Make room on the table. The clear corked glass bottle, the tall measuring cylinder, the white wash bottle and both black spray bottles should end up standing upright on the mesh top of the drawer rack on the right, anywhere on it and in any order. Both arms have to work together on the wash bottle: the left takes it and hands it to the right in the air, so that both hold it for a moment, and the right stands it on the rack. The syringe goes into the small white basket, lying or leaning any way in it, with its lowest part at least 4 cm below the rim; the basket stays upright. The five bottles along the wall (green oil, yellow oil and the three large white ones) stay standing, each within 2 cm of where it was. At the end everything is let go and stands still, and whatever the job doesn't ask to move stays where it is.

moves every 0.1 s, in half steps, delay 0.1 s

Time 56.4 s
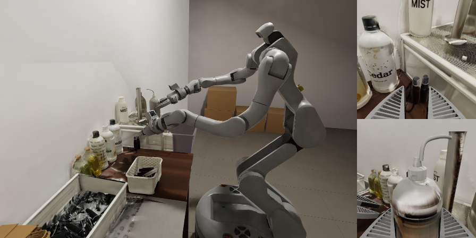C520 R458609615415535460457499590073e616572656 L439642569443552564575500567032e560587470

R506502574499510498500 L482536517497498499500
R507502576500510500500 L489518508
R509504570500508500500 L492502502
R504502546 L493496499
R503506535500504500500 L495498498
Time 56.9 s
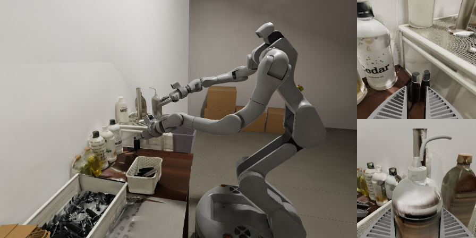C520 R459610631413536465463500593073e619569658 L437647571443553563574500567028e557586473

R500510534
R500512534498504501500e503516489
R501510527e503516489
R500508513
R499508507
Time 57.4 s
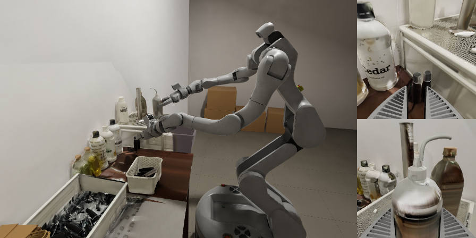C520 R460614638412535467465500594073e620571657 L437647571443553563574500567028e557585473

R497508504
R496508502
R496504502
R496502502
R496504502
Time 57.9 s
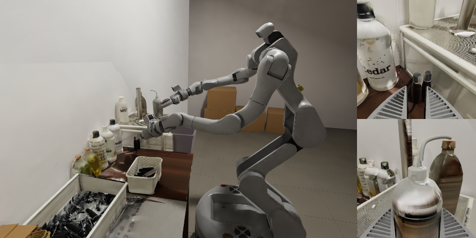C520 R460617638412535467465500594073e620572656 L437647571443553563574500567028e557585473

R496506502
R497506504
R499504503
R499504503
R499504503
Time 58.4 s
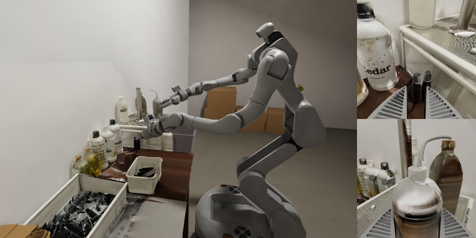C520 R460617638412534467465500594073e619573655 L437647571443553563574500567028e556585474

R499504503
R501504502
R501504502
R501504502
R501504502
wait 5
R501504502502502499527 L491508509
R501504502502502499527 L482514517
R501500497500500500517 L474514523
L472514524
L475514525
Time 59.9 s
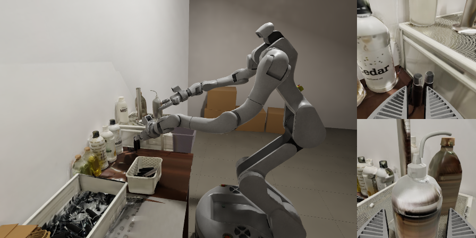C520 R460618638412535468465500594098e620573655 L433651574443553563574500567028e553582478

L477512524
R515490506 L479510520
R529486512 L482508517
R548482517 L487506514
R561484519 L489504513
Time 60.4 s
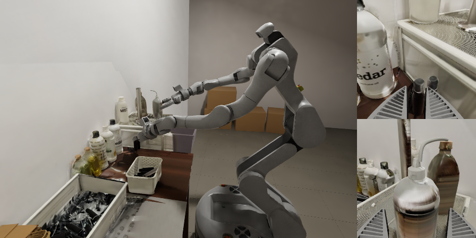C520 R464614641412534468466500594098e625570657 L428654579443553563574500567028e547578484

R567488518 L491502509
R569494517e560476502 L495502507
R566486512e559488495 L497500504500500500482
R565484510497500495500 L498500501500500500482
R548482504 L500500500500500500492
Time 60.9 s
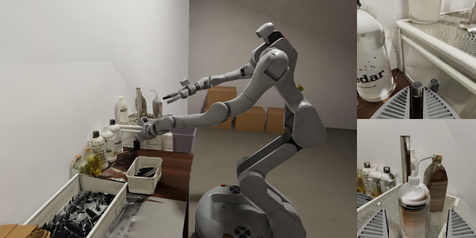C520 R478604646411533468466498594098e636563659 L427655580443553563574500567018e545576486

R532482501 L500500500500500500493
R517488498 L500500500500500500493
R508500498
L499480498
L501460497
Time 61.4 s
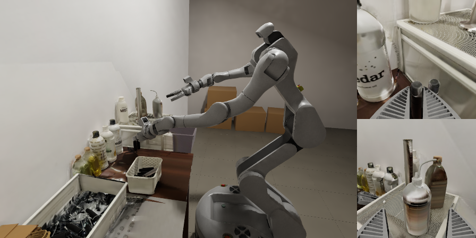C520 R482602646412535468465500594099e641561659 L427653580443553563574500567018e545576485

Re501512493 L501450493
Re501514493 L501452490
R498494501 L501456490
L501466490
L501474493
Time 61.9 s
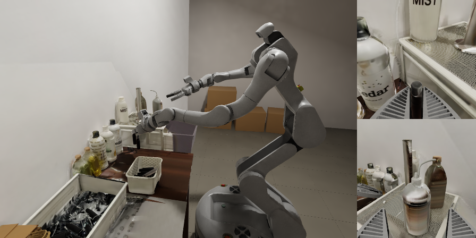C520 R482602647412535468466501594098e641562658 L427641579443553563574501567018e547578482

L500486496
L500488496
L502486495
L500486496
L500490496
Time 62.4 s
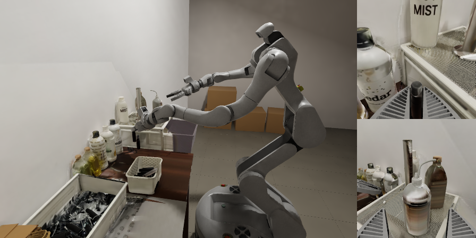C520 R482602647412535468466500594099e641562658 L427637579443553563574501567018e547578481

L500490496
L500488496
L501488497
L501490497
L501494497
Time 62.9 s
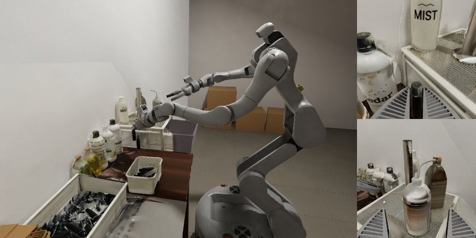C520 R482602647412535468466500594099e641562658 L427635579443553563574501567018e547578480

hold
hold
hold
L497482495502500499506
L493466492
L491432491
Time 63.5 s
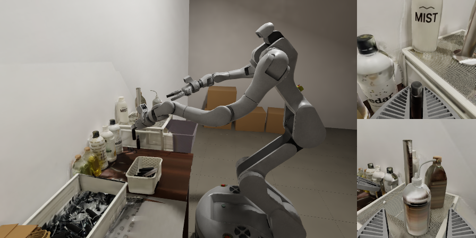C520 R482602647412535468466500594099e641562658 L426632578443553563574500567018e547577480

L490406494500502500500
L500398509
L511400521
L527426538501502502500
L531446545
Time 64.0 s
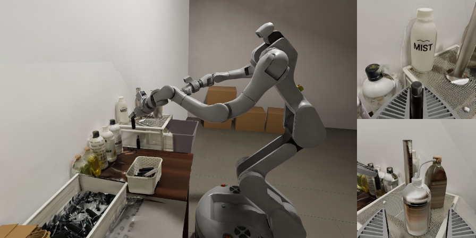C520 R482602647412535468466500594099e641562658 L428611580444553563575501566018e544575480

L539470551
L545482553500502500500
L548494556
L546500555
L547504557
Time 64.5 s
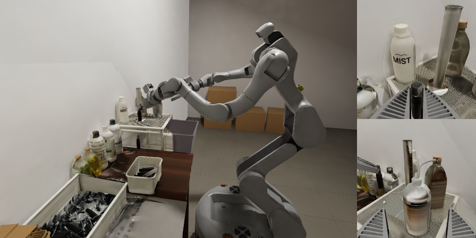C520 R482602647412535468466500594099e641562658 L438606593444553564575501566018e546577487

L547506557499502498500
L549508557
L548506556
L548506556
L544506551
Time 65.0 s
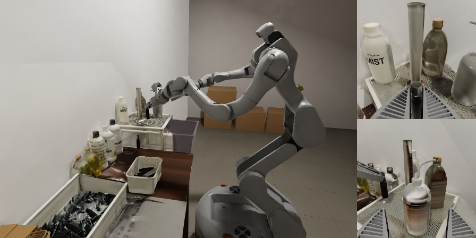C520 R482602647412535468466500594099e641562658 L449608606445553564576501565018e550580494

L530506534
L523514526
L519522522
L520522524500502500500
L514520517e505504497
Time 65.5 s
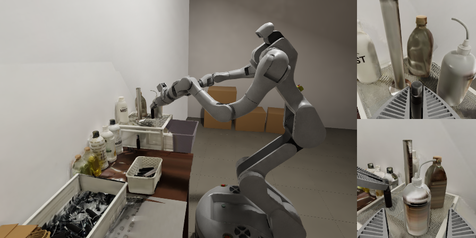C520 R482602647412535468466500594099e641562658 L455611613445553564576500565018e554582499

L508512511
L503512505
L501514502
L504518503
L504516503
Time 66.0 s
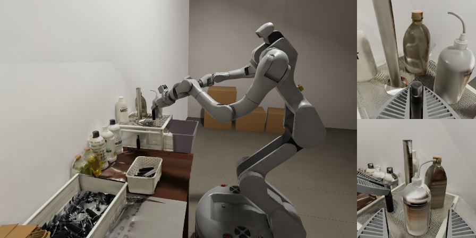C520 R482602647412535468466500594099e641562658 L456613614445553564576501565018e555583499

L502516504
L502514504
L504516503
L504510503e496500488
L503508501e493498488
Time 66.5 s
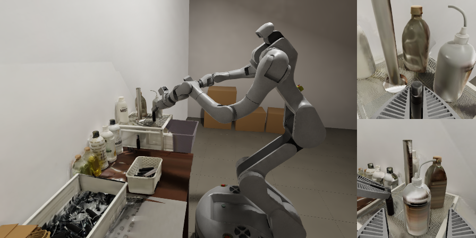C520 R482602647412535468466500594099e641562658 L457616615445553565576500564018e555584498

hold
hold
hold
hold
L500502500500500500527
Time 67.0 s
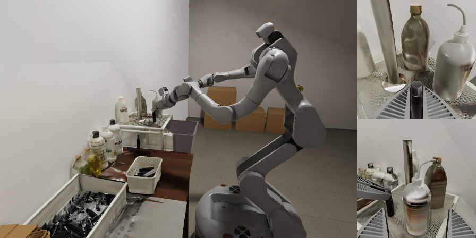C520 R482602647412535468466500594099e641562658 L457616615445553565576501564018e554583497

L500502500500500500527
L501500502500500500517
hold
hold
hold
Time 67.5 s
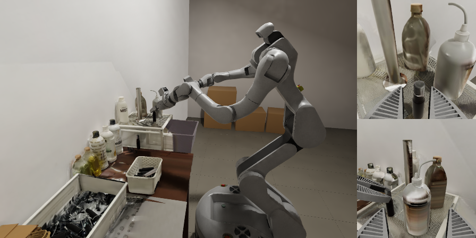C520 R482602647412535468466500594099e641562658 L457617615445553564576501565043e555584496

hold
L509492491
L517484482
L528476467
L532472458
L534470454
L534470454
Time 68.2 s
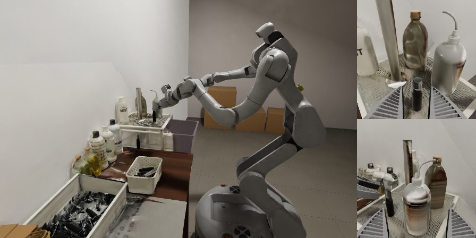C520 R482602647412535468466500594099e641562658 L463610608445553564576501564043e557586492

L534470454
L534470454
L535468456
L535466456
L531456460
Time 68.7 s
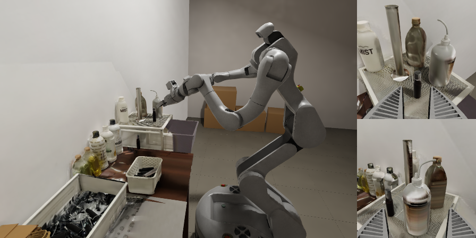C520 R482602647412535468466500594099e641562658 L472601599446552566577500564043e559587485

L521448455e432440400
L507438455496496500496e427432417
L503432455e436436432
L495446462e456454453
L489464472e476472472
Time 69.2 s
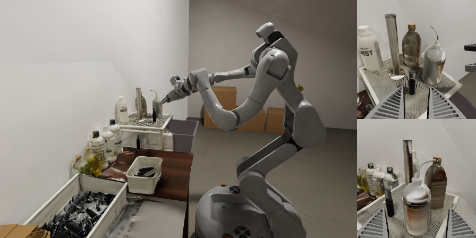C520 R482602647412535468466500594099e641562658 L477593594447554565577499564039e552581474

L488484486
L494492497
L497494499
L497494499
L499496498
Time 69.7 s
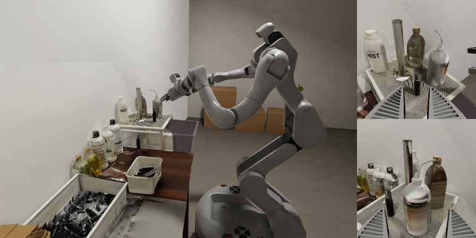C520 R482602647412535468466500594099e641562658 L476592592446554564576500565039e549578471

L500496500
hold
hold
hold
L491506500502498499500e502500495
L470528498506494494500e504502491
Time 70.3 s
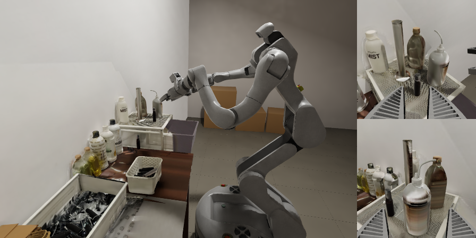C520 R482602647412535468466500594099e641562658 L475591592445553565576499565039e550579471

L440564489508488489500e509506488
L417596477508484486500e516510487
L404618466508482489500e519512485
L401634451504484495500e523514483
L410644439501490502500e524514482
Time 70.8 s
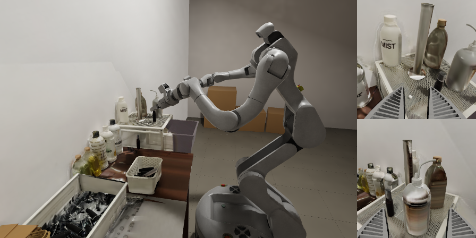C520 R482602647412535468466500594099e641562658 L454611587441551562567490573039e553580468

L432650432496498505500e524514482
L458648432489504506500e523512483
L483634439485510506500e519510485
L501608452487510505500e516508487
L508572468492508502500e511506492
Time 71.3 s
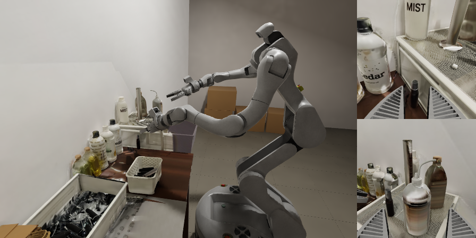C520 R482602647412535468466500594099e641562658 L444642573440552561571499571039e557583464

L508538485e507502496
L503516494
L502508495
L502508495
L502508495
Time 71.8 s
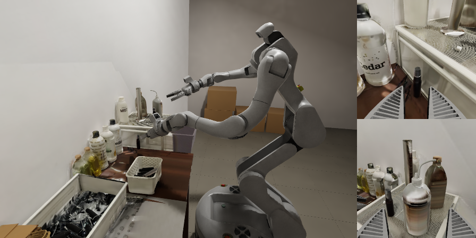C520 R482602647412535468466500594099e641562658 L445646571441552561572500569039e558583464

L501506497
L502504499
hold
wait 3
L495514507
L487526514
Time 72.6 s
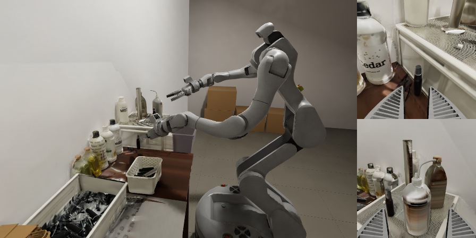C520 R482602647412535468466500594099e641562658 L445648571441553561572500569039e557583465

L478532523500500500495
L472532529501500502495
L470530532
L469526531
L471520530
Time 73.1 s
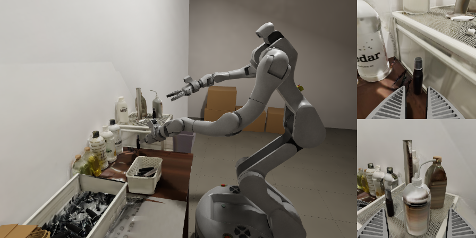C520 R482602647412535468466500594099e641562658 L439658576441553561572500569034e552582473

L472516529
L474512528
L476508527
L478504523
L480502522
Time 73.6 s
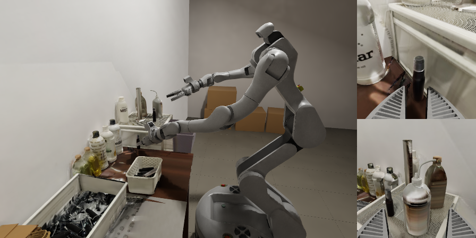C520 R482602647412535468466500594099e641562658 L434663582441553561572500570034e546577484

L483502518
L486500517
L489496513
L491496509
L494496506500500500478
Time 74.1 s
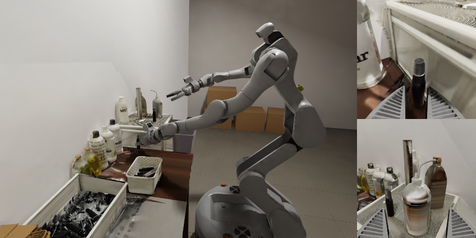C520 R482602647412535468466500594099e641562658 L432665584441553561572500570034e542573490

L496494505500500500478
L497494504500500500491
L496496502500500500493
L496496502501500502493
L498496501501500502493
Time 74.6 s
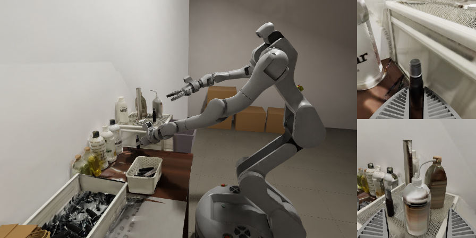C520 R482602647412535468466500594099e641562658 L431665584441553561572500570020e542573490

L497478499
L495462496
L491434487
L487412484
L487422484
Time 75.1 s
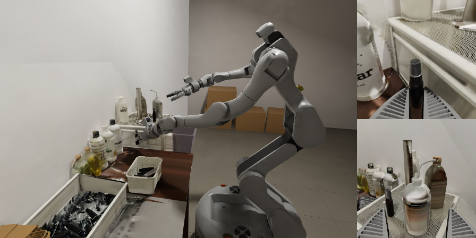C520 R482602647412535468466500594099e641562658 L430651584441553561572501569020e543574484

L491444487
L495474491
L498492496
hold
hold
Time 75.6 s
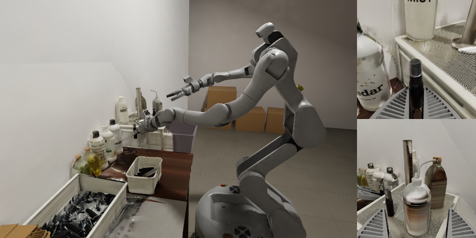C520 R482602647412535468466500594099e641562658 L429644583441553561572501569020e544575478

hold
L505484493502500499506
L508468486
L522444477
L536428474499502498500
L548430483497504499500
L551436493498504501500
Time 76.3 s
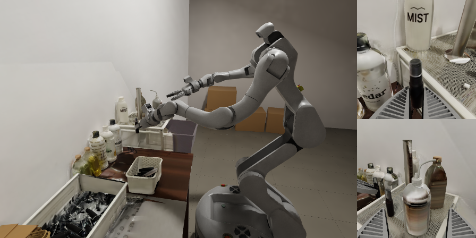C520 R482602647412535468466500594099e641562658 L435630579442553562573500568020e548577471

L555450509
L552462517500504500500
L556474529
L551478531
L554486541502504499500
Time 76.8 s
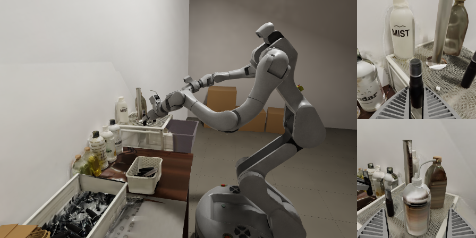C520 R482602647412535468466500594099e641562658 L448620584443553563575501567020e552580469

L554490546
L554498548
L550502550
L532502535
L522510524500502500500
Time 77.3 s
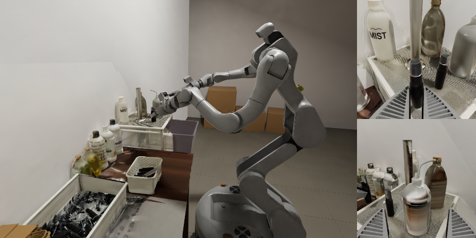C520 R482602647412535468466500594099e641562658 L459619594445553565576500565020e555584473

L519520519
L518522520
L512518514
L507510508
L502512504
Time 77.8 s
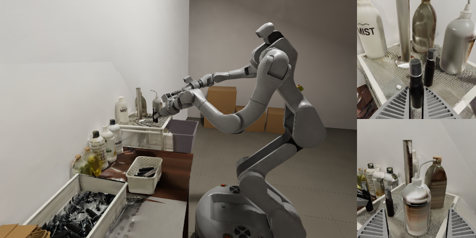C520 R482602647412535468466500594099e641562658 L463622598445553565576500565020e557586475

L499516503
L500516500
L500514500
L500514500
L500516500
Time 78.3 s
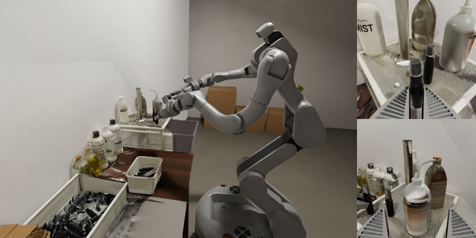C520 R482602647412535468466500594099e641562658 L463625598445553565576500565020e558586475

L500516500
L500510500
L500506500e494494497
hold
hold
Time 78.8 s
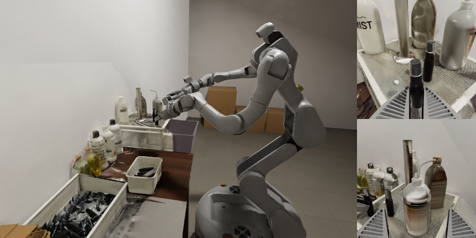C520 R482602647412535468466500594099e641562658 L463626598445552565576500565020e558586475

hold
hold
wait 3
L500502500499502498525
L500502500499502498525
L500498500500500500516
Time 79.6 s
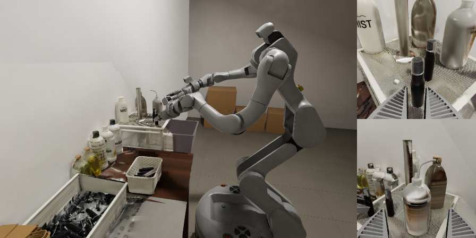C520 R482602647412535468466500594099e641562658 L463627598445553565577500564042e557586474

L501496502
L501498502
L501496502
L501496502
L509488491
L516482480
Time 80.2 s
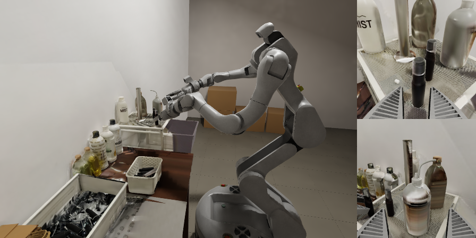C520 R482602647412535468466500594099e641562658 L464626598446553565577500564043e558586473

L524478464
L532474458
L535472456
L535470456
L531460460
